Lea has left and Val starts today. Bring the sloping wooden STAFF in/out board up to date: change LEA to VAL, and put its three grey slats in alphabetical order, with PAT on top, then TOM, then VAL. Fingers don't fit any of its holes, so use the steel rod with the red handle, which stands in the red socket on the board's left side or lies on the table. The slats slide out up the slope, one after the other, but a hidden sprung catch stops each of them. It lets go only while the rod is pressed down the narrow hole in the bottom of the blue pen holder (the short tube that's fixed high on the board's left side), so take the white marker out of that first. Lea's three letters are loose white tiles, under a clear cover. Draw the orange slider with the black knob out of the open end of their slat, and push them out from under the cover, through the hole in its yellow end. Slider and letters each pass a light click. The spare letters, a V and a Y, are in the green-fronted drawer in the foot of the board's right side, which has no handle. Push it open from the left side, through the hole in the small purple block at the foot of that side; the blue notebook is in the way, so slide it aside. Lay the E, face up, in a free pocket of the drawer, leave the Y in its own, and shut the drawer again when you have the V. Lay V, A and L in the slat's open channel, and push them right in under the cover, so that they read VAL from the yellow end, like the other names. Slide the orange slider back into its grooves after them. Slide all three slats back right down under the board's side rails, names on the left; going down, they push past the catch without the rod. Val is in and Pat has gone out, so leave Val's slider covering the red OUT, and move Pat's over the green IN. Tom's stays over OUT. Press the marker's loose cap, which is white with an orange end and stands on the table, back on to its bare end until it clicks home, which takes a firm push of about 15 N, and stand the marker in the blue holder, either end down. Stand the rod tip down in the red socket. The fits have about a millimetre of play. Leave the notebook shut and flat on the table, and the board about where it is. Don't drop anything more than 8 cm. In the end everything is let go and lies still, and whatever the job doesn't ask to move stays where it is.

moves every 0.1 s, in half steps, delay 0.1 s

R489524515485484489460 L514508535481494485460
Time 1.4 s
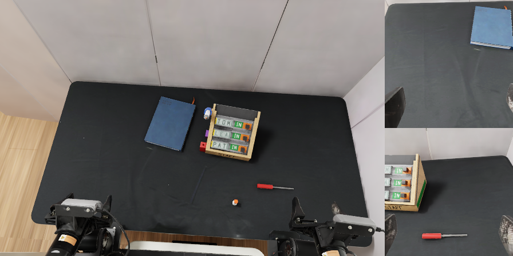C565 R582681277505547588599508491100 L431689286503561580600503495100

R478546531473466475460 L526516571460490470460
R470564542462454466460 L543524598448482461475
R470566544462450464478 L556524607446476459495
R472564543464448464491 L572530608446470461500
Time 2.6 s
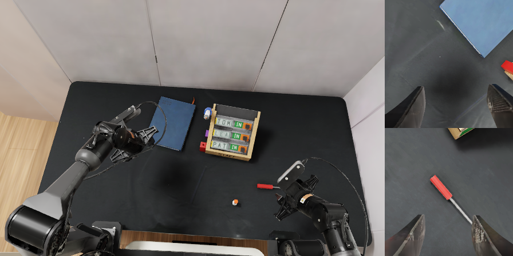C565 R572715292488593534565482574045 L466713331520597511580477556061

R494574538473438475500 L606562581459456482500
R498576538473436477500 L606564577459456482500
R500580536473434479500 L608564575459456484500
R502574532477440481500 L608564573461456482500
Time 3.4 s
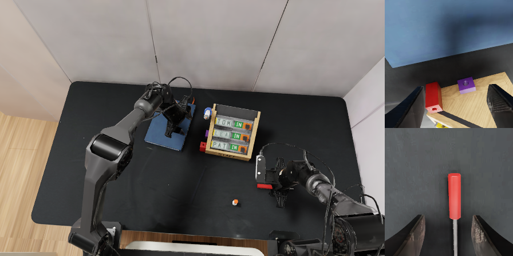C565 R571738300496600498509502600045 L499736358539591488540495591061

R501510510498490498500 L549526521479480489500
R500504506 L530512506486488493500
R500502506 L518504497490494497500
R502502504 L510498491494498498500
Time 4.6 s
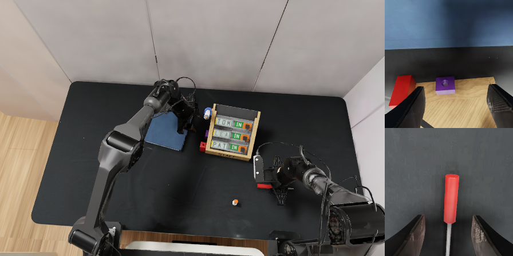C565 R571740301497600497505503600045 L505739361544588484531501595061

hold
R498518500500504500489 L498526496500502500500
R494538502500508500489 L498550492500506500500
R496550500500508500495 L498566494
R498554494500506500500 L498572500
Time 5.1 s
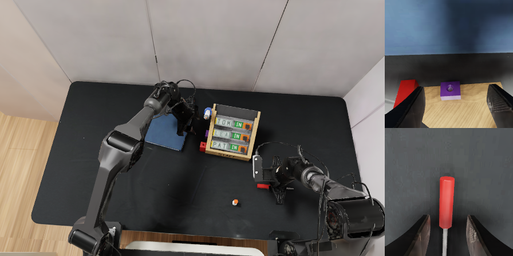C565 R571744302497600498506502600035 L505745358543588481533504594061

R500536492 L483546511
R498518492 L467522518506500502500
R498506492 L453506522511500515500
R499504490 L441500527514498529500
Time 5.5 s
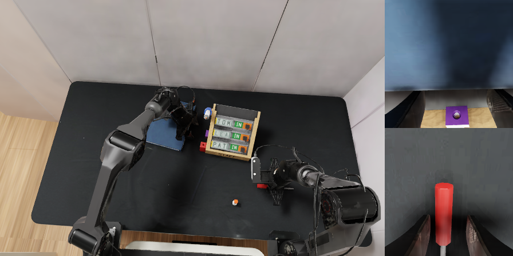C565 R571748302497600499507502600035 L502751358542589481534504594061

R499504490 L431498530518498541500
R497504490 L420500534521498549500
R497504490 L404500537521498553500
R499504490 L392502540521498553500
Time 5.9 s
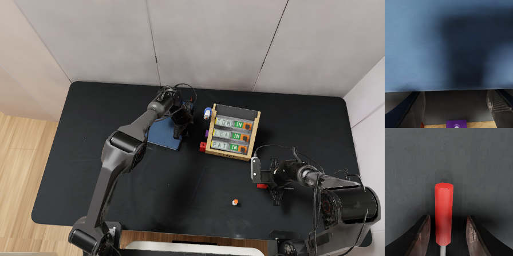C565 R571748302497600499507502600035 L495751361522597489534503594061

R499504490 L384502540516498547500
R497504490 L380506540514498539500
R497504490 L384508536509498528500
R499504490 L389508532505498518500
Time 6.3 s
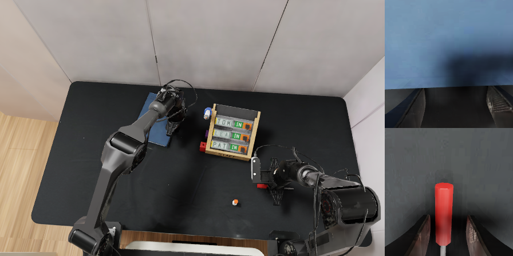C565 R571748302497600499507502600035 L482750365504600496534503594061

R499504490 L407506529503498512500
R497504490 L425504526504500508500
R497504490 L445504519504500508500
R497504490 L457504514504500506500
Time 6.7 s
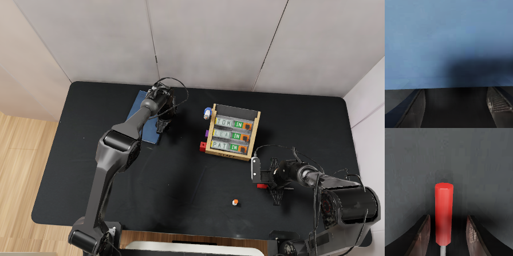C565 R571748302497600499507502600035 L474750367502600496533503595061

R499504490 L463504514502500506500
R499504490 L463504514502500506500
R497504490 L463504514502500506500
R497504490 L465504514502500506500
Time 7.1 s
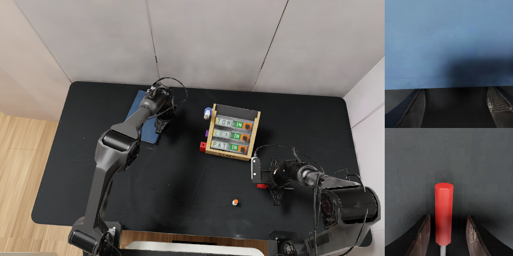C565 R571748302497600499507502600035 L473750368502600496532503595061

R499504490 L469504512502500506500
R499504490 L478504507
R497504490 L488504503
R497504490 L498504500
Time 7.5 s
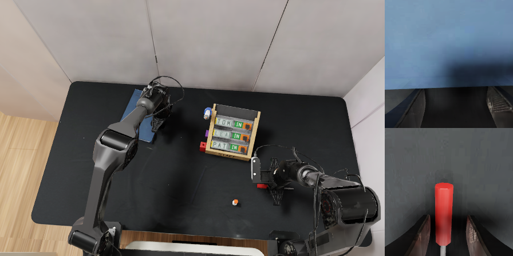C565 R571748302497600499507502600035 L470750369500600497532503595061

R499504490 L498504500
R499504490 L514476493
R497504490 L531448486
R497504490 L536450452490518505486
R499504490 L538456420480536505486
R499504490 L546480389474556503493
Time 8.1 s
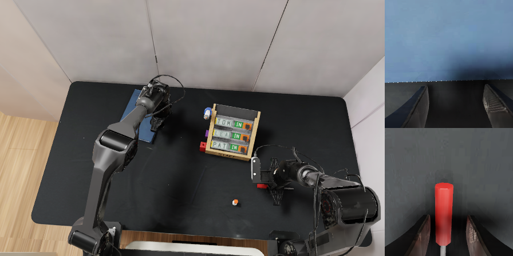C565 R571748302497600499507502600035 L470745363495600492541510591047

R497504490 L550502373472570501500
R497504490 L557504371476576497500
R499504490 L566500378482578493500
R499504490 L579490394491580486500
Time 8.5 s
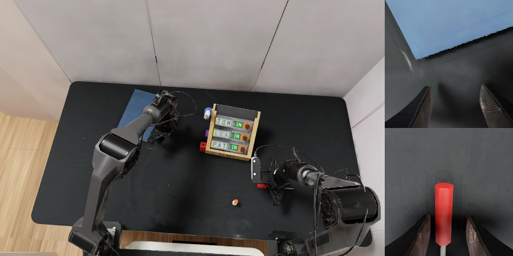C565 R571748302497600499507502600035 L473747342486597480573524564047

R497504490 L587486401495580482500
R497504490 L591482409501578478500
R497504490 L596480413503578476500
R499504490 L598480417505578476500
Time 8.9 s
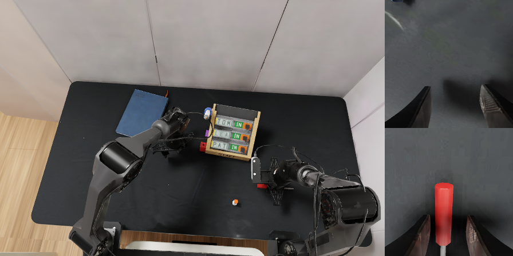C565 R571748302497600499507502600035 L484745328486598485595517525047

R497504490 L602478421509578474500
R497504490 L604476423511576473500
R499504490 L608474422511576473500
R499504490 L610474422513576473500
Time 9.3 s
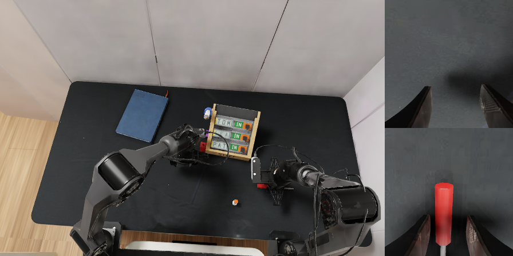C565 R571748302497600499507502600035 L498743318492600495598507482047

R497504490 L610474422513576473500
R497504490 L612474422515576473500
R499504490 L612472420515576475500
R499504490 L614474416515576475500
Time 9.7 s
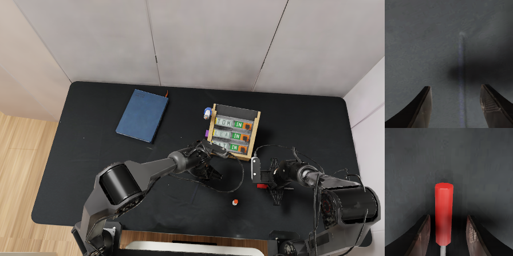C565 R571748302497600499507502600035 L511741309502600503585500447047

R497504490 L614476414515576477500
R497504490 L616478412515576479500
R499504490 L617478410517578481500
R499504490 L608488414515570483500
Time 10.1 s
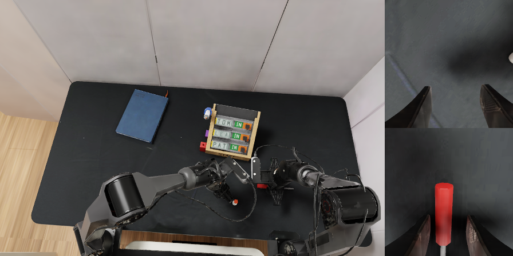C565 R571748302497600499507502600035 L529738295514599509551501414047

R497504490 L594494419513564487500
R497504490 L575496436509548489500
R499504490 L559496447506536492500
R499504490 L542492462504520492500
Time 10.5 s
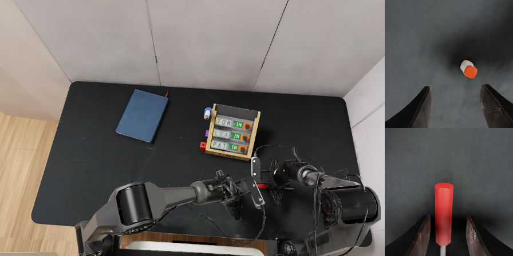C565 R571748302497600499507502600035 L537739288518598510528505404047

R497504490 L531492470500510494500
R497504490 L525490475500506494500
R499504490 L525490477498504494500
R499504490 L521490475498504494500
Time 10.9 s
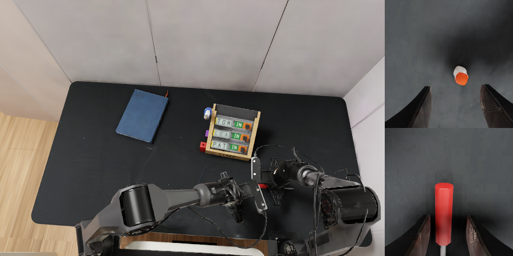C565 R571748302497600499507502600035 L538740288519598511525506403047

R497504490 L521490475498504494500
R497504490 L517492479498502494500
R499504490 L513494487
R499504490 L508496494
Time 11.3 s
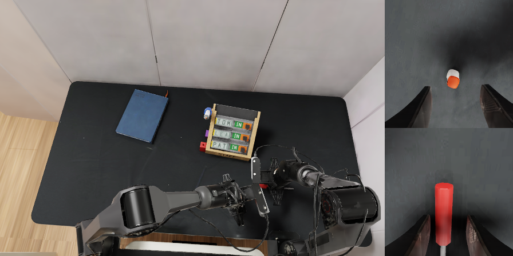C565 R571748302497600499507502600035 L540739285520597510523505403047

R497504490 L504496498
R497504490
R499504490
R499504490
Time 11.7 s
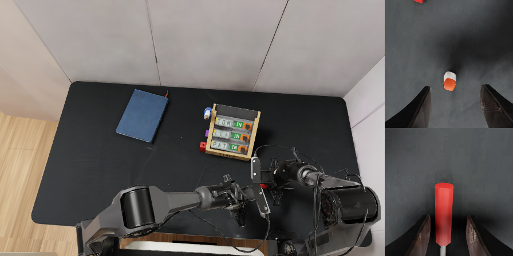C565 R571748302497600499507502600035 L541739285521597509524504403047

R497500490496502500493
R499496490496504500493
R499496490496504500469
R498496492498504500472
R498496492498502500487
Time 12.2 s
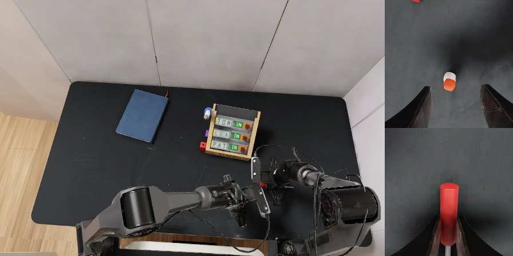C565 R571748302497600499507502600013 L541739285521597509524504403047

R498498492498502500488
R500498492498502500488
R500496492
R514482497
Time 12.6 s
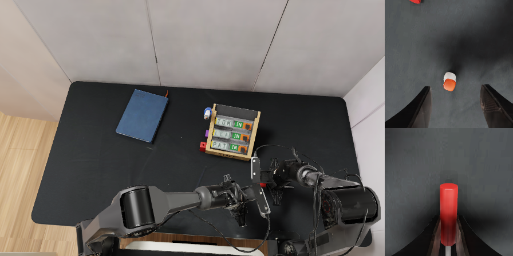C565 R571748302497600499508502600013 L541738285522597510524504403047

R526470503
R545472512
R557482523
R551490521 L502510508500500500491
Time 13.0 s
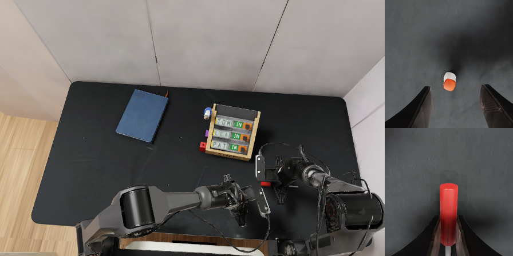C565 R576744304497600498509503600013 L541738285522597510524504403047

R541494516 L505518518500498500491
R522498507 L505536516
R510500501 L503552512
R504502500 L500560508
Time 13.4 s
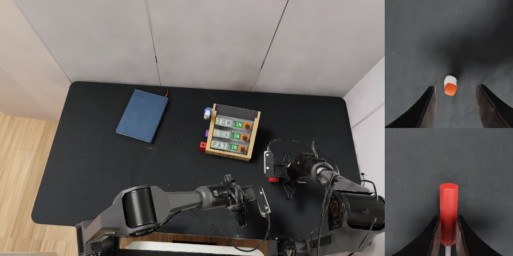C565 R581743306498600499508501600013 L543742286523597510524504403038

R502504498 L496564506
R502504498 L494546506
R502504498 L494528506
L494514506
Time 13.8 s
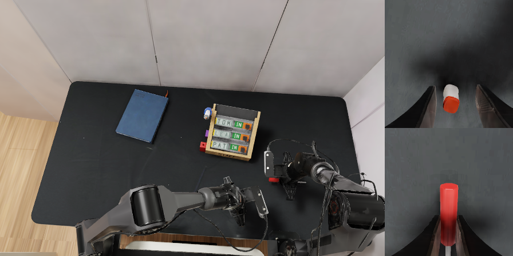C565 R581743306497600498508502600013 L543748286523597510524504403038

L494512506
L494512506
L494510504
L496508502
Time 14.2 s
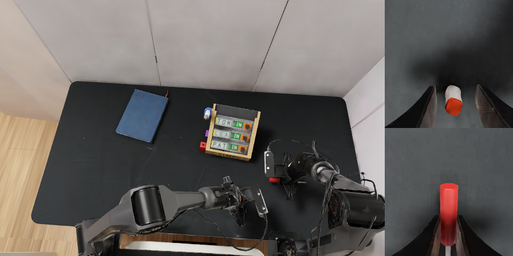C565 R581743306497600498508502600013 L542749286522597510524504403038

L498504500
hold
hold
hold
L500500500500500502462
